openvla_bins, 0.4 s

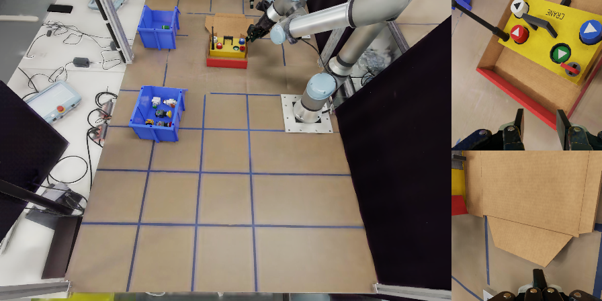R 175 -969 1561, 5 91 40, -4 -40 91, 0. L 133 -610 1272, -55 29 78, 77 -18 61, 36. Camera 1020, 3 -46 -89

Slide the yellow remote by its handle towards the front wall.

144 139 132 116 108 151 0 128 128 128 128 128 128 105
